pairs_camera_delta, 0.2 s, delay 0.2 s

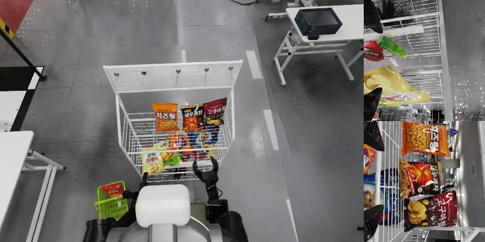R 129 213 1260, -18 -82 54, 98 -13 14, 94. L -254 411 1496, 4 -41 91, 4 -91 -41, 94. Camera 1269, 1 -48 -88

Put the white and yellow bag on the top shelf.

L: position x=+4 y=-2 z=+1 rotation rx=+0.2 ry=+0.3 rz=-0.1
